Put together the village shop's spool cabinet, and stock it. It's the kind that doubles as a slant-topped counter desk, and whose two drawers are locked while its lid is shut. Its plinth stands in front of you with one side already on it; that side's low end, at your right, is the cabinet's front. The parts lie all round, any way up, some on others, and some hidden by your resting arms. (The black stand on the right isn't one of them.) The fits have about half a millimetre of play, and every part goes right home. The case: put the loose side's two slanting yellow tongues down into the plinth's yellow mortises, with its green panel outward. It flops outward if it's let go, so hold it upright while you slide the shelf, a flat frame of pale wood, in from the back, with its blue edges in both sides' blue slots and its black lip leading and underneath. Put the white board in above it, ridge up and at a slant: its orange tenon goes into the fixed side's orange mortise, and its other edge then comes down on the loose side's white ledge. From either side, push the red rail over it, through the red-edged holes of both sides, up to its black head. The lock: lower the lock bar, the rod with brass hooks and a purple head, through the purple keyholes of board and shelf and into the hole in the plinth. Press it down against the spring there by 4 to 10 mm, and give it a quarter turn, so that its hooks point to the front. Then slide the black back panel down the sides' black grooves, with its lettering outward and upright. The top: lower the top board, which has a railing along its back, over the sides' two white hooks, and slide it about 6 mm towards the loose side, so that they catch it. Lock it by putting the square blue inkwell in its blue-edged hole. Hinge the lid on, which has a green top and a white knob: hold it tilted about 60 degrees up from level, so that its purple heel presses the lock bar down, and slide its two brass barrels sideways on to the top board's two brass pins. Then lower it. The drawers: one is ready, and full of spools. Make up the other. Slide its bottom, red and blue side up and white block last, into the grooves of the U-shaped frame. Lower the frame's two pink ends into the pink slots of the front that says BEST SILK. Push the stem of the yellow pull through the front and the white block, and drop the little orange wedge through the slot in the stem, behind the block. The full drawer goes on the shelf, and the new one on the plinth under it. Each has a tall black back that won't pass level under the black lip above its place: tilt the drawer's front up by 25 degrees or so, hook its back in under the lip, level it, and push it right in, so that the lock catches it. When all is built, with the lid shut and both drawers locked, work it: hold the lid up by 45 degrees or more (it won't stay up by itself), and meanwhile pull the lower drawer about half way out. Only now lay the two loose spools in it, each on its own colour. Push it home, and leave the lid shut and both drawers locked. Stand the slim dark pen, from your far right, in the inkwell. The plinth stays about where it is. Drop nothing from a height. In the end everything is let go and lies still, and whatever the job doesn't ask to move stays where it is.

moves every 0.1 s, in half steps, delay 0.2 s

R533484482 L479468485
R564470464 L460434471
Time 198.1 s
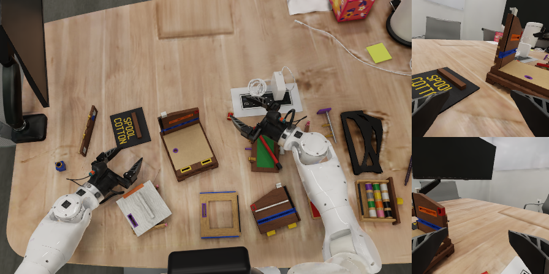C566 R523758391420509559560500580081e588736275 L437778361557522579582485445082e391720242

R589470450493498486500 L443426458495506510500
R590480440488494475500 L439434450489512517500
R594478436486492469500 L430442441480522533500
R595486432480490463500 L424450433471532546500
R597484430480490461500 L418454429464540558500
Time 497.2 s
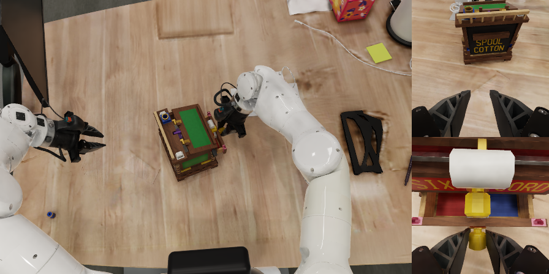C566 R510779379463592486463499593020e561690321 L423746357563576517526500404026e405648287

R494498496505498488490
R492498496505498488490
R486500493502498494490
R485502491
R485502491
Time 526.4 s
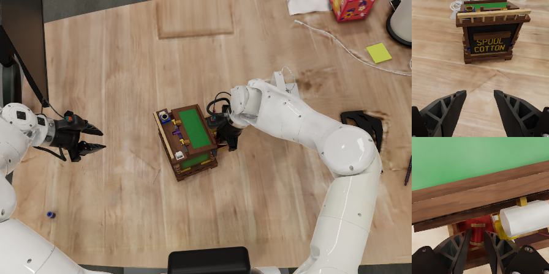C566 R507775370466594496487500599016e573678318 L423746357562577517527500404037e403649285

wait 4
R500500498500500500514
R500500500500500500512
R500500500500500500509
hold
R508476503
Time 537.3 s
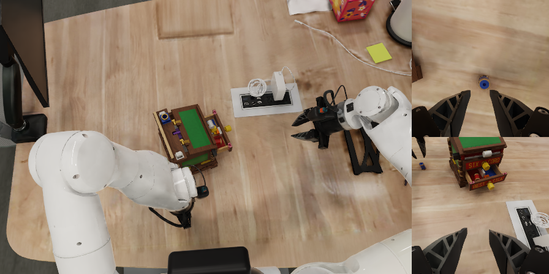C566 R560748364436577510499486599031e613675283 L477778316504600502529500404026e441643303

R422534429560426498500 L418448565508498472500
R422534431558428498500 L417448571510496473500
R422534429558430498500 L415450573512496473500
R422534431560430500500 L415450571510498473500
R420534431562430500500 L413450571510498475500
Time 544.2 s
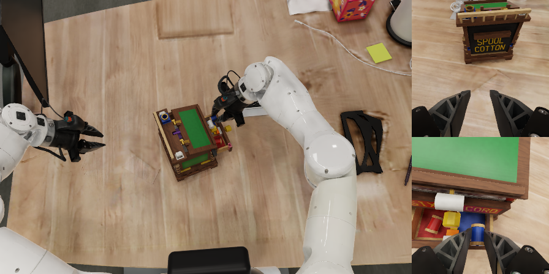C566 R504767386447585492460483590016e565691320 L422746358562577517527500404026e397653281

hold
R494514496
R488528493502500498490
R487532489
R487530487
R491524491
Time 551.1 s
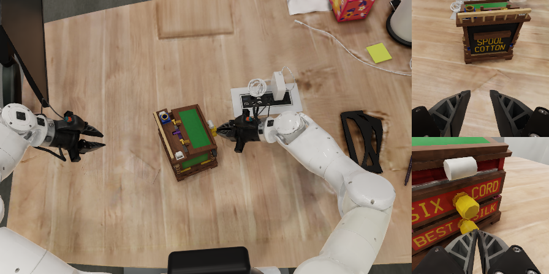C566 R505777379414548519522500598000e590709303 L422746358562577517527500404026e397653281

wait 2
R543480489498514500526
R588458478496526498526
R618454473496534498518
R620460472498538498500
R620476466496540498500
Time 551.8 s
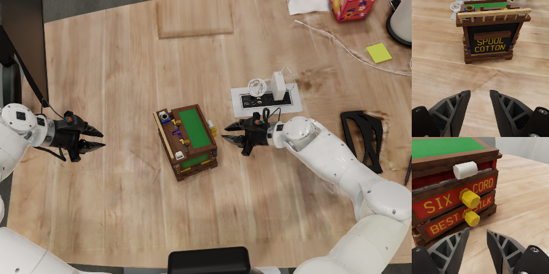C566 R515773375418549528533502594024e600705295 L422746358562577517527500404026e397653281

R622484466496540498500
R624490466496538498500
R625492464496538498500
R625494464494540498500
R623500462494540498500
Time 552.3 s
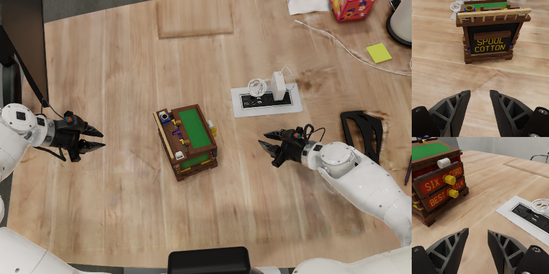C566 R542768368430552550560503580026e616695274 L422746358562577517527500404026e397653281

R625500464496540498500
R625502462494538496500
R625502462494538496500
R623500464496540498500
R623502462494540498500
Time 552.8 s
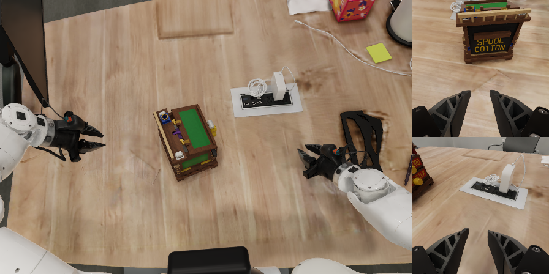C566 R575767359455555570586505551026e621682255 L422746358562577517527500404026e397653281

R623502462494538498500
R625500464496538496500
R627502464496540496500
R626502466496540496500
R626502466496540496500
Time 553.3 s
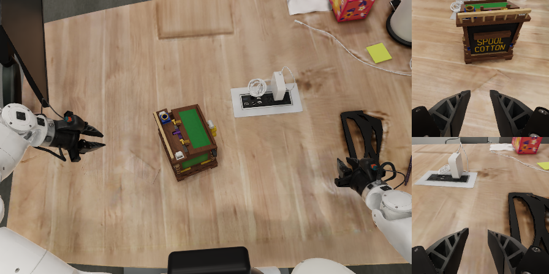C566 R605768349481559578598505519026e621674244 L422746358562577517527500404026e397653281

R626506466496540498500
R627508464496540498500
R622516466496540496500
R620522466496540496500
R604538475498534496500
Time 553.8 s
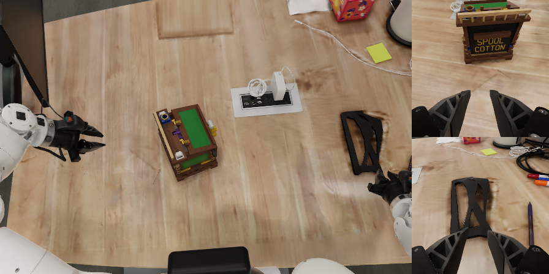C566 R635771340510563577599503484026e620672240 L422746358562577517527500404026e397653281

R591548484498532496500e507524541
R558546502496522498500
R535534516498510498500
R517514517
R510504505
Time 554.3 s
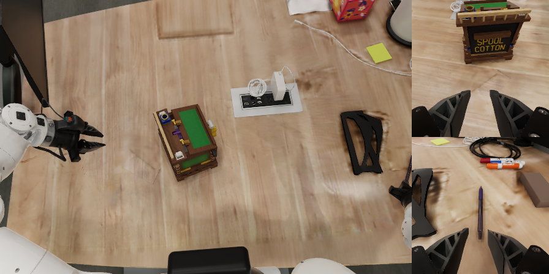C566 R656781336531565570591500459026e621676245 L422746358562577517527500404026e397653281

R506500498
R506498500
R504498500
R504498500
R506498500
R504498500
R504498500
R504498500
R504498500
R504498500
R504498500
R513514519
R522530539
R517534543
R514530537
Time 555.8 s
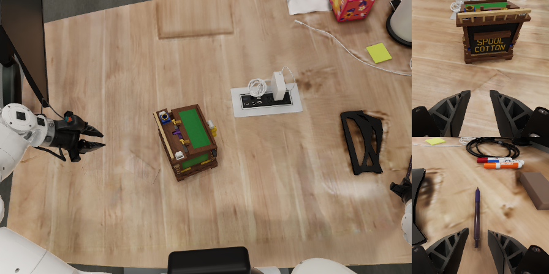C566 R659783339532564570591500458026e621679249 L422746358562577517527500404026e397653281

R510524527
R507520520
R503512508
R502504502
hold
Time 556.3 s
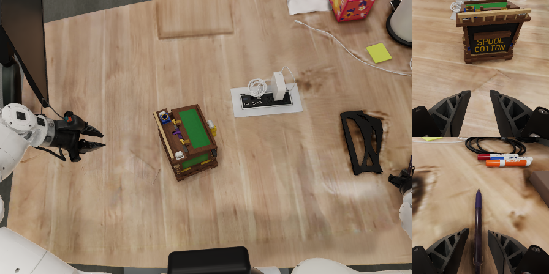C566 R662790347532564570591500458026e621686258 L422746358562577517527500404026e397653281

hold
hold
R500500500500500500474
R500500500500500500474
R500500500500500500488
R500500500500500500491
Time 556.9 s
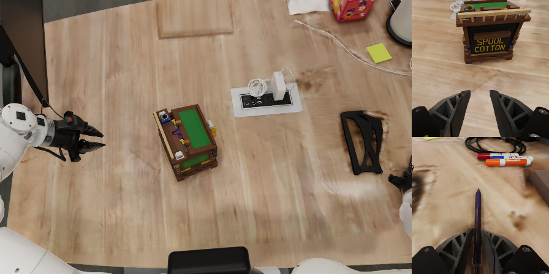C566 R662790347532564570591500458011e621686258 L422746358562577517527500404026e397653281

R500500500500500500491
R500500500500500500491
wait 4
R498464500494494496491
R496428500491488491491
R485390509487476483491
R473378512479464477491
R465372516480458475491
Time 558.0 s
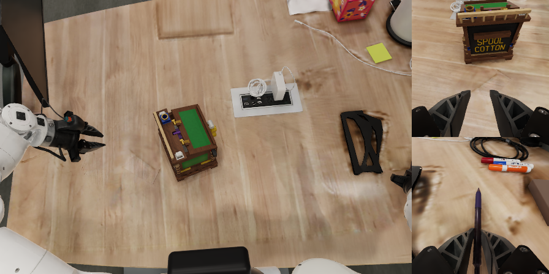C566 R661782346530568567594493466010e621682253 L422746358562577517527500404026e397653281

R463372516482456475491
R459376513481456477491
R457376515481456477491
R447384517483454477491
R435394516483454477491
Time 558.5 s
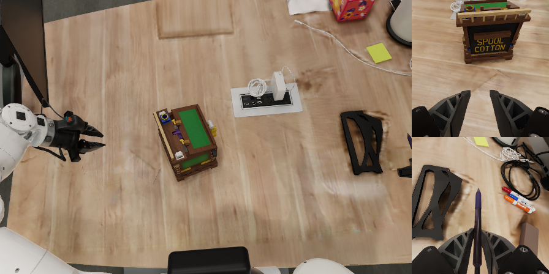C566 R651754348520577561595469508010e620672240 L422746358562577517527500404026e397653281

R419412515483454477491
R407422518485452477492
R395438517485450479491
R391446519487450479492
R384460521489448481491
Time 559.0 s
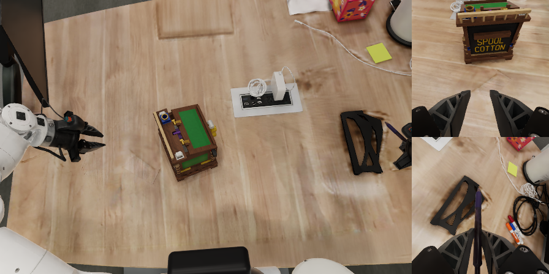C566 R632731351512583554574456551009e619667239 L422746358562577517527500404026e397653281

R382466521491448481492
R381472518491448481491
R376476520493448482491e510548559
R374482520495448484491e508566569
R370482524499448486491
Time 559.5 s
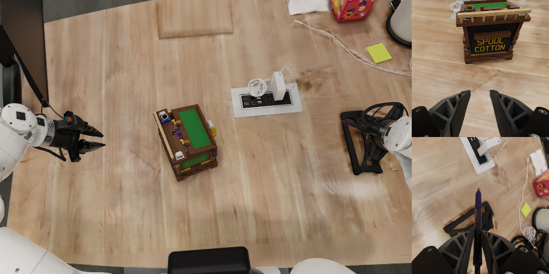C566 R607723354505587549539453579009e620668246 L422746358562577517527500404026e397653281

R372484524501448484491
R370488522501446486491
R368488522503446486492
R370490522505448484491
R370492520507446484491e469498580
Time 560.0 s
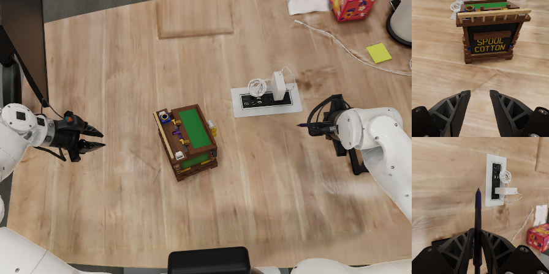C566 R574720359497589545487455588009e618688269 L422746358562577517527500404026e397653281

R376488520509448483491
R378488520511450481491
R375492518509448481491
R379492518511448481491
R380490520513450479491
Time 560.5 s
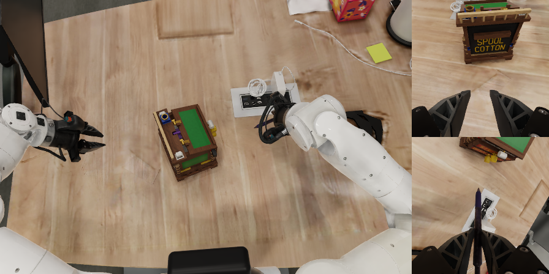C566 R543720364490588547443456569010e609691290 L422746358562577517527500404026e397653281

R379492518513450479491e440462568
R377492518513450479491e438450562
R384488521515452477491
R380488520517452477491
R379488518519454477491
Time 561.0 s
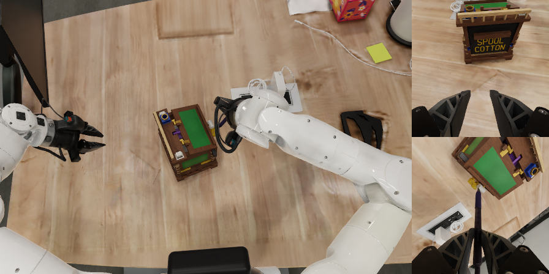C566 R516719368484585550414463535010e595686306 L422746358562577517527500404026e397653281

R379488518520454475491e417438541
R381482518520454475491e416422533
R388470523522454471491
R395474519522458473491
R403482516519462477491
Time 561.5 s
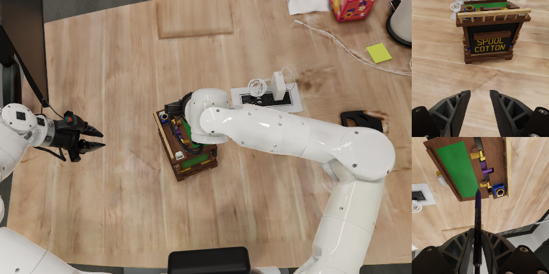C566 R483716373479580556402484486010e574675318 L422746358562577517527500404026e397653281

R441506508511476485491e452472505
R474524504506490492491e478484501
R496518504
R498506500
hold
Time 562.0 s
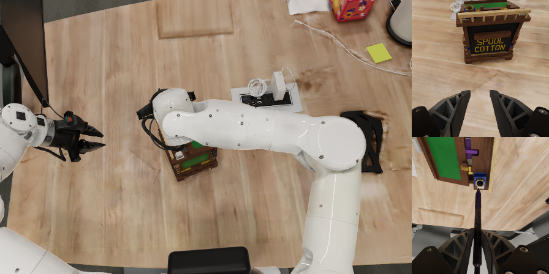C566 R467715376477577560407501463010e560668320 L422746358562577517527500404026e397653281

hold
R498506502498498502491
R494514504
R500520506
R500522502
R500520500
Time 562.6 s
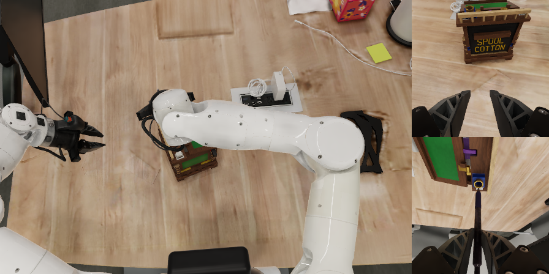C566 R466718376476577559407500462010e559669321 L422746358562577517527500404026e397653281

R500518500
R498512498
R498506498
hold
hold
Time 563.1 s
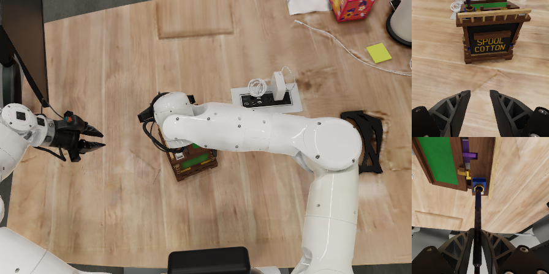C566 R467721377476577559407500463010e559671321 L422746358562577517527500404026e397653281

hold
R500508498
R500518498
R502524498
R502524500500500502491
R502520500
R502520498
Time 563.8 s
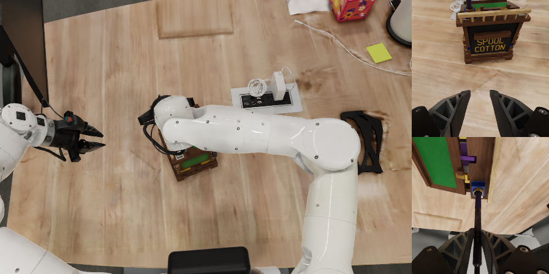C566 R466725376476577560407500462010e559673321 L422746358562577517527500404026e397653281

R502512500
R502504500
hold
hold
R502500500500500500531
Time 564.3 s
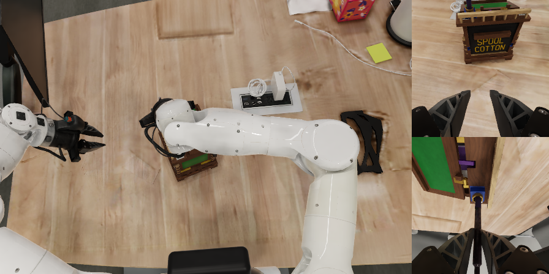C566 R466728376475577559407499462010e560674321 L422746358562577517527500404026e397653281

R502500500500500500531
R500500500500500500524
R500500500500500500505
hold
hold
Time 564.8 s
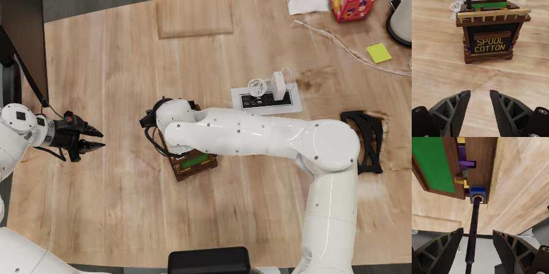C566 R466728376475577559407499462039e560674321 L422746358562577517527500404026e397653281

hold
R505486490
R507474480
R512452469
R515440461
R514440463
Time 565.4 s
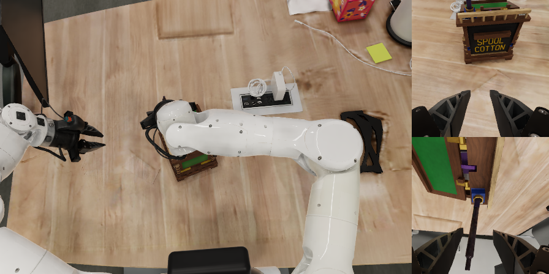C566 R468725373476577559407500462040e561673321 L422746358562577517527500404026e397653281

R512446467
R507468482e511468491
R500484496e504478494
R504496502
hold
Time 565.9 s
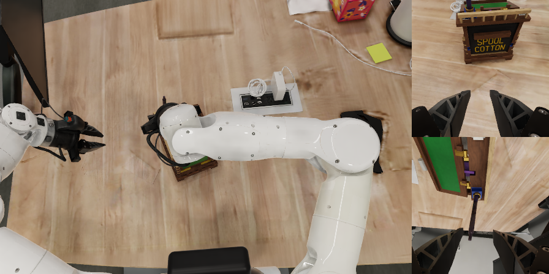C566 R470715366475577559408499462040e565667319 L422746358562577517527500404026e397653281

hold
hold
hold
hold
hold
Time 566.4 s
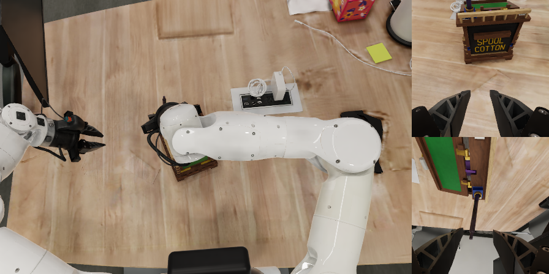C566 R471714366475577559407499462040e565666319 L422746358562577517527500404026e397653281

hold
hold
hold
hold
hold
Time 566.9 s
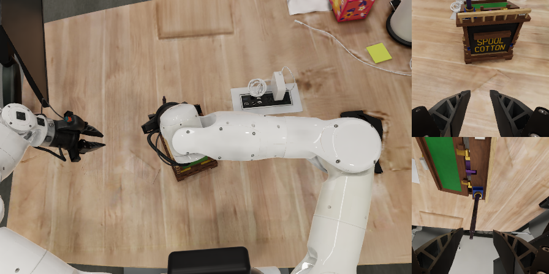C566 R471714366475577559407499462040e565666319 L422746358562577517527500404026e397653281

hold
hold
hold
